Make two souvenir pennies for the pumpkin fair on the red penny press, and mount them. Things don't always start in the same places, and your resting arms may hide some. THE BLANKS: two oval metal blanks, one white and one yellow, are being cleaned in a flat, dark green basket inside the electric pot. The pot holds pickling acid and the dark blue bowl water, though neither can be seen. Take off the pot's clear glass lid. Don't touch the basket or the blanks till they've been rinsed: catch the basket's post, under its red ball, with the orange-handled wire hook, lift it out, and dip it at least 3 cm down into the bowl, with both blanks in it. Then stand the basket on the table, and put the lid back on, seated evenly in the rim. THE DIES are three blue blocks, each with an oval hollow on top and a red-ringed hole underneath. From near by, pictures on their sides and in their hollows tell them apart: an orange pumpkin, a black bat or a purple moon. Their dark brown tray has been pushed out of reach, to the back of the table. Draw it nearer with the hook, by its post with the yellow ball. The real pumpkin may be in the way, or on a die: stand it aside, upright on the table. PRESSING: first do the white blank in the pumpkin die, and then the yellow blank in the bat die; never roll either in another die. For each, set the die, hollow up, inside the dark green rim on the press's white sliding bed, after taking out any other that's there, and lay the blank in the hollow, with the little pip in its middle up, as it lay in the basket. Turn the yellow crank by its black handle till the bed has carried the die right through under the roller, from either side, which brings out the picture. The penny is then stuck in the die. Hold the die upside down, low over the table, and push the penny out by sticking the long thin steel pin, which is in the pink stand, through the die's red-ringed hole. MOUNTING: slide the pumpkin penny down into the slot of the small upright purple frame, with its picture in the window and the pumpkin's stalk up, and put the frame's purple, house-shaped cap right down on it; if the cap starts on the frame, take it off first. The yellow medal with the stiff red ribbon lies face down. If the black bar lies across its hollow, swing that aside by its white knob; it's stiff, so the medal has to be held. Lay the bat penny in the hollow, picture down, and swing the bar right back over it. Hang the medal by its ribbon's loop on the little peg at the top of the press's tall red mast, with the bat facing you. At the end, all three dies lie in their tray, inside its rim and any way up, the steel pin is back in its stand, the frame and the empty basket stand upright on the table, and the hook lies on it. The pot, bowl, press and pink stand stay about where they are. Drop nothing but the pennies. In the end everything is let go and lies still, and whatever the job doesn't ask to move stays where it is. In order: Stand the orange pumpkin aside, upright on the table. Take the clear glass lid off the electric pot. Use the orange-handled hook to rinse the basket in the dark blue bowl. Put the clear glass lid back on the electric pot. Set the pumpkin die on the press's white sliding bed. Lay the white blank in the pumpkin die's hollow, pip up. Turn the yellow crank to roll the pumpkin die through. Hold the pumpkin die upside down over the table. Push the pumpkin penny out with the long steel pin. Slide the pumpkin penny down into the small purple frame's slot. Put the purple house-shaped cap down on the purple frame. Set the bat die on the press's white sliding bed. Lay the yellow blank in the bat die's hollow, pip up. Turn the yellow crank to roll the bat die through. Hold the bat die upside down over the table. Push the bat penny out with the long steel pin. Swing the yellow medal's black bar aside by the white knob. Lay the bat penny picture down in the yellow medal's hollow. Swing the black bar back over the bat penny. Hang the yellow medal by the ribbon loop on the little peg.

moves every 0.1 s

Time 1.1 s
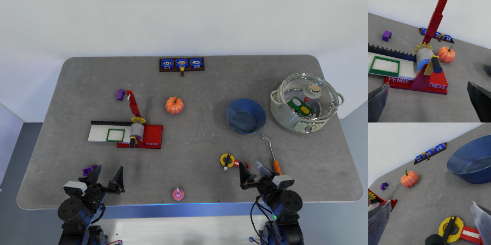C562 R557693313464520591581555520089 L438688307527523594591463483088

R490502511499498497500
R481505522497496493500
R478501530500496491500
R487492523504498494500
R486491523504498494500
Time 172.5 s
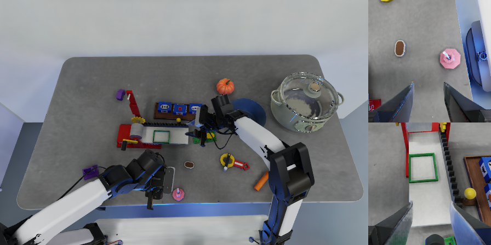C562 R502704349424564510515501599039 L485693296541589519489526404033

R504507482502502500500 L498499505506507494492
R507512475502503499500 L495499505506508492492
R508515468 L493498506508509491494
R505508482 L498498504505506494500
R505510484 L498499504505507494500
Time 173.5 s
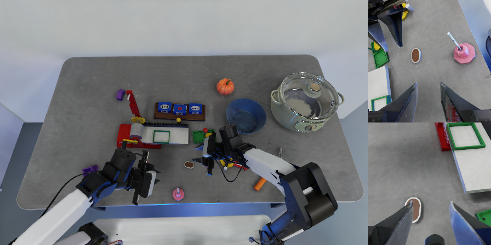C562 R509716326424564513518501598039 L478693300561575525478546414025

R509520471 L494498505508509491500
R506512483 L497498503506507494500
R502504496 L495498504508509492500
R500499502 L491499506510511489500
L489499507512514487500
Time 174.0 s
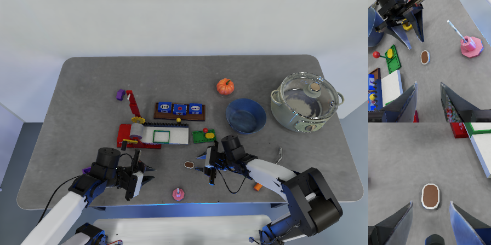C562 R511720320425564514519500598039 L473694303573563525475560424025

L489497507513516486500
L489497506513516486500
L489498505514515486500
L494497502510510491500
L494497502508509492500
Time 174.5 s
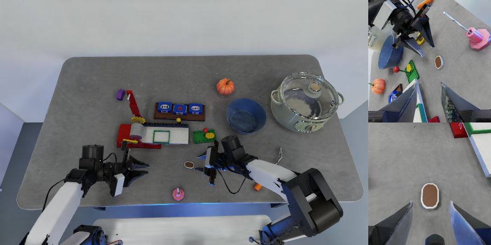C562 R512720320425565515519500598039 L468693306587546520473576441025

L493498502507509491500
L492499502507509491500
L496497500506506494500
L496497500505505495500
L495498501504506494500
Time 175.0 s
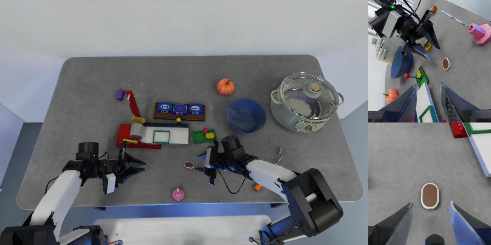C562 R512720320425565515519500598039 L465693308592536515475584452025

L494499501504506493500
L494499500505506493500
L495498499504505494500
L498498498502503497500
L500498497
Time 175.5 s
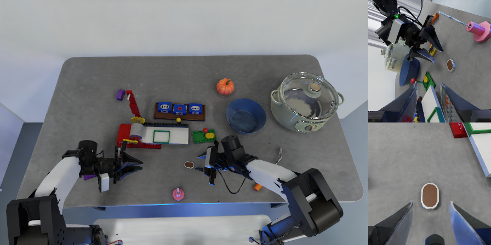C562 R512720320425565515519500598039 L463693309595529510477589460025

L500499498
hold
L500499498
hold
hold
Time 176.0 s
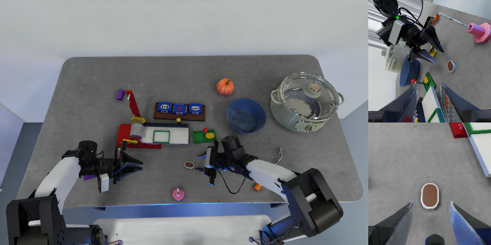C562 R512720320425565515519500598039 L463693309595528510478589460025

hold
hold
R492504502500501500500
R486508503
R485509504500502500500
R490506505
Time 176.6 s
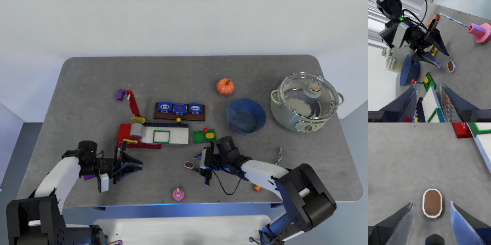C562 R507723320426565515520500598039 L463693309595528510478589459025

R494505505
R496506503
R496507503
R497505502
R499505501
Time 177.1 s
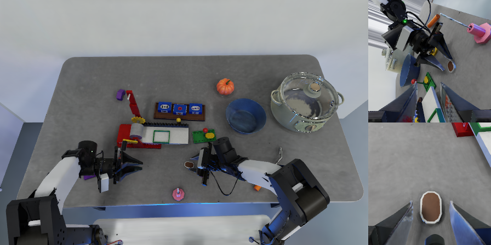C562 R506725321425565516521499598039 L463693309595528510478589459025

R500506501
R500509500
R500508500
R500505501500500500461
R500502501500500500461
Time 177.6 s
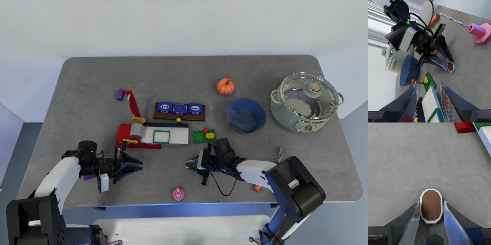C562 R505728321425565516521499598025 L463693309595528510478589459025

R501501500500500500475
R501501500500500500475
R501501500500500500475
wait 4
R496487499498497501490
R492472498497494501490
R491471498498494502490
R483476494496489503490
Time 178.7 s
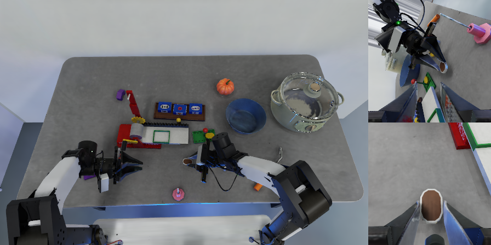C562 R503720322424564511516502599025 L463693309595528510478589459025

R475478491494484504490
R470474490493481506490
R471476488492480506490
R473477487491480507490
R473477487491481508490
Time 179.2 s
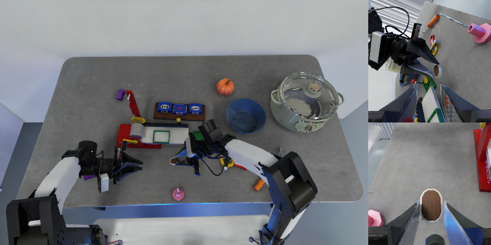C562 R490709319420557483488513598025 L463693309595528510478589459025

R474477486490482510490
R475478486491483510490
R484485489494488507490
R486487491494490507490
R485488492494490507490
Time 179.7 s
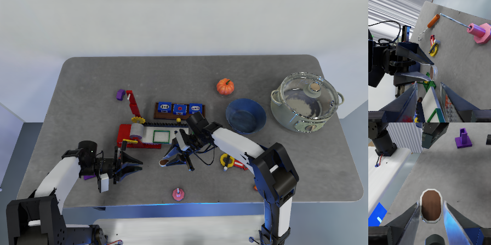C562 R481702315419545461467521592025 L463693309595528510478589459025

R485487491493490508490
R490490492495493506490
R492491494496494505490
R492492495496495505490
R492492494496495505490
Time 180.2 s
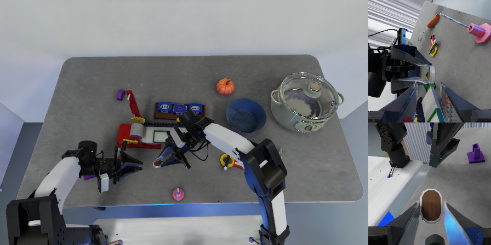C562 R476699313421536451457524587025 L463693309595528510478589459025

R492493495496495505490
R492492495496495505490
R493493495496495505490
R494493495496496504490
R496495496497498503490
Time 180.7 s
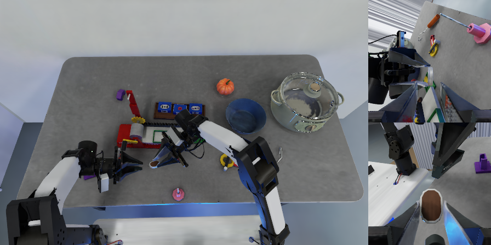C562 R473697312422529445451525583025 L463693309595528510478589459025

R498496497
R499497498
R499497498
R499497498
R499497498
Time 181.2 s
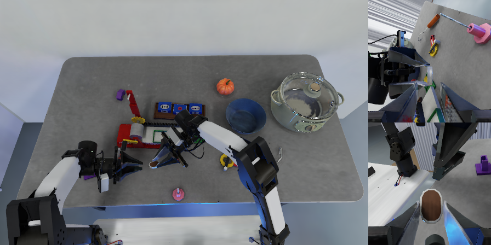C562 R473697312422528445450525583025 L463693309595528510478589459025

R499498498
hold
hold
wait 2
L508501502
L513501504
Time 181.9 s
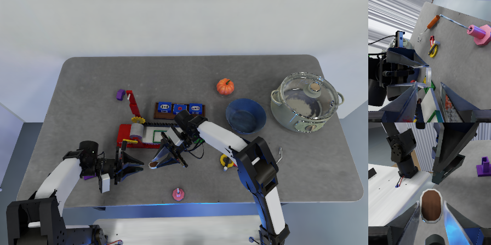C562 R473697312422527444450525583025 L464693308596528509478588459025

L514500507502500499500
L510500507
L509501505
L508501503
L508502503
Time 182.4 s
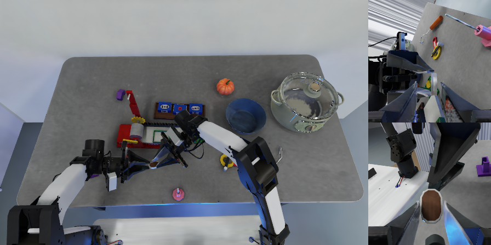C562 R473697312422527444450525583025 L469694310596527509479589459025

L507503503
L507503503
L506502503
L504501504501500501474
L501501503501500501474
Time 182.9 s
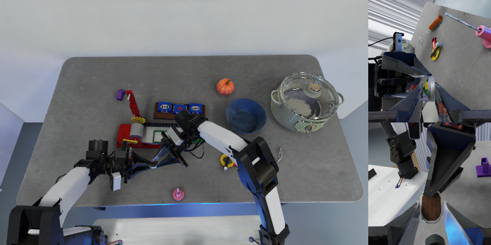C562 R473696312421526444450525583025 L471695310596527509479588458010

L501499503502500501487
L501497503503500500493
L501497503503500500493
L501497503503500500493
L501497503
L501497503
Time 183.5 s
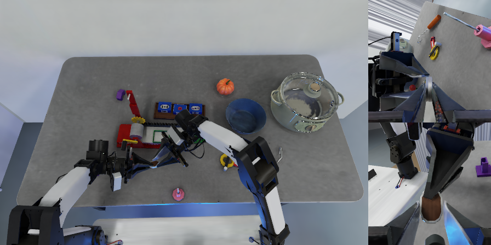C562 R473696312421527444450525583025 L472695310595528509478588458007

L500497503
L500498502
R499501498 L500497502
L500497502
R499501498 L500498502
R499501498 L500498502
R499501498 L500498502
R499501498 L500498502
R499501498 L500498502
R499501498 L500498502
R499501498 L500498502
R499501498500499499516 L500498502
R499501498500499499516 L500498502
R511497506500499500514 L498498501500499500494
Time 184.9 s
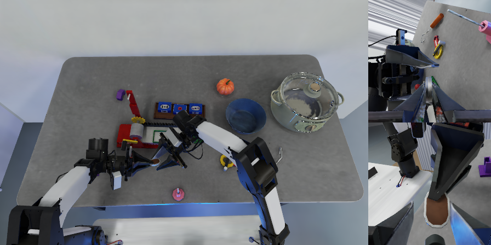C562 R472696311423528443448525582039 L472694311596527510479590462007

R527492520 L495504497496498502493
R535489524499503500500 L494505496495498502493
R535491514499509498500 L486506497491494505493
R534494505500514496500 L477506498488490508493
R532493505503519495500 L471506498485488509493
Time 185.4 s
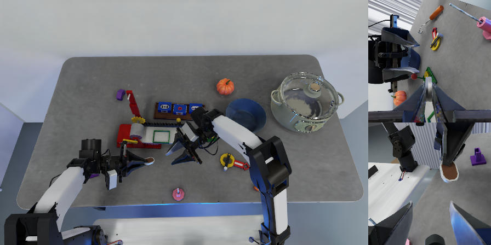C562 R487694315418531452459528587040 L466693312593532517479586453007

R532494507503521495500 L470508497483487510493
R531495508502522495500 L470507496482487510493
R532495508501522495500 L471507496482487509493
R532494507502522495500 L471507495482487509493
R533494506502522494500 L471507495483487509493
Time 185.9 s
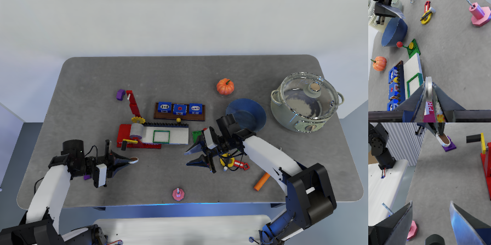C562 R502693315411541480491527596040 L452694313583548527481571432007

R533494506502522494500 L471508494482487509493
R534495505502522494500 L471509494482487509493
R534495504502522495500 L472509494481487509493
R534494504502522495500 L472510494481487508493
R534493505502521494500 L472511493481487508493
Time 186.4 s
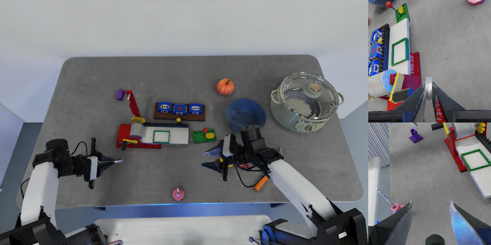C562 R517691315414550510525523594040 L438696314569565531490552415007

R535494504502521494500 L472511493482486508493
R536495502501522494500 L473512493482486508493
R535495501501522494500 L473512493482486508493
R535495502501522494500 L473513493482487508493
R536495501501522494500 L473514493482487507493
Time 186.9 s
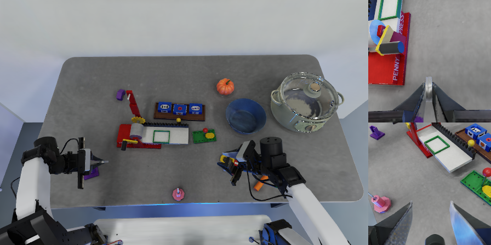C562 R533690315428558538556517581040 L424700315554579529505532405007

R537495500501522494500 L473514492482486507493
R537495500502521495500 L473514492482486507493
R537496500502521494500 L473514493482486508493
R536495500502521494500 L474514492482486508493
R534494500502520495500 L476512492483487507493
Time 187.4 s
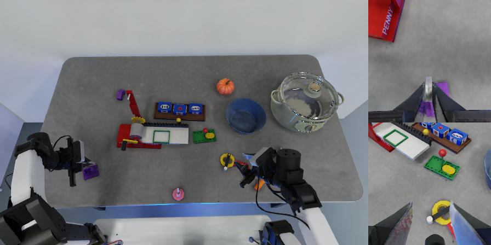C562 R548688314449563559579508561040 L411705315538590521524512404007

R530495499501518496500 L480511491485489505493
R525495499501515496500 L484509491487491504493
R516496501501510498500 L492506491490495502493
R514495502502508498500 L498504491493498501493
R513493502503508499500 L501503490495500500493
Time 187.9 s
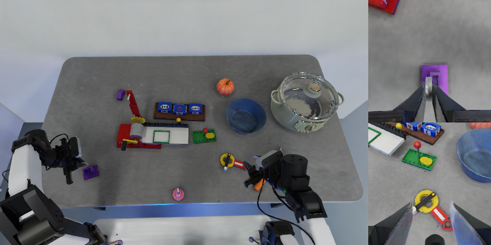C562 R556688313463565566588503547040 L405707315531594515534504406007

R514493501503508499500 L502502491496501499493
R513494501502508499500 L503502491496501499493
R512495501502507498500 L503502491496500499493
R512494501502507498500 L502502493497500499493
R511493501503507499500 L502501495
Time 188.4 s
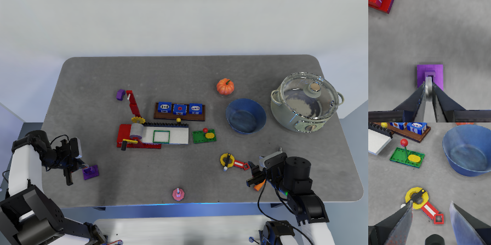C562 R561688313470566569592501539040 L406708313532594512534501406007

R509493502503506500500 L501501497
R506493503503504500500
R505495502502502500500
R504494502
R502494502
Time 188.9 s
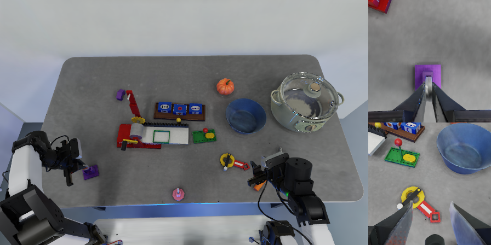C562 R562688313473566570593500536040 L406708313532594511534500406007

R502493502503501500500
R502493502503501500500
R502494502
R501496502
R500497501
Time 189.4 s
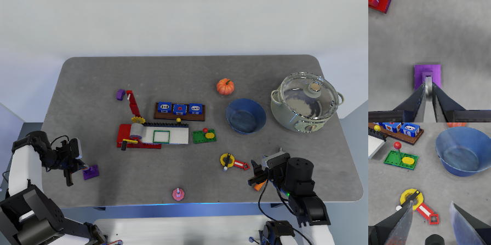C562 R562686313473565571593499535040 L406708313532594511534500406007

R500499501
hold
hold
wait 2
L499503499
L498507498500501499493
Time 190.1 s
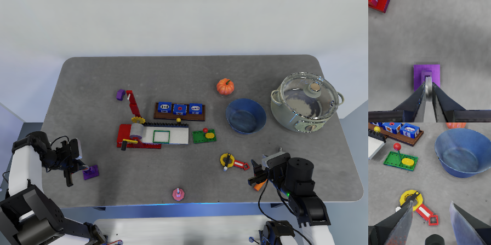C562 R562686314473564572594499535040 L406709312532594511534499406007

L498509500
L499508501
L499505503
L499503504
L499502505
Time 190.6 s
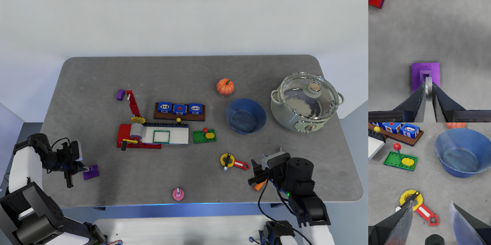C562 R562686314474564572594499535040 L405711312533594510533499406007

L499500506
L500501505
L500502504
L501505503
L501508502
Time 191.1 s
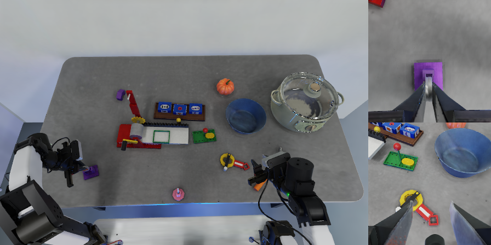C562 R562686314473564572594499535040 L405712313533594511533499405007

L501507502
L501504502
L501502502
L500501502
L500501502
hold
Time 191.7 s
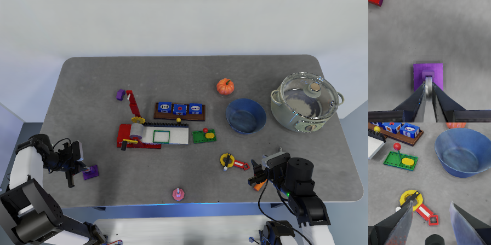C562 R562686314473564572594499535040 L405714313533594511533500405007

hold
hold
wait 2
L501502500
L501505500
L500505500
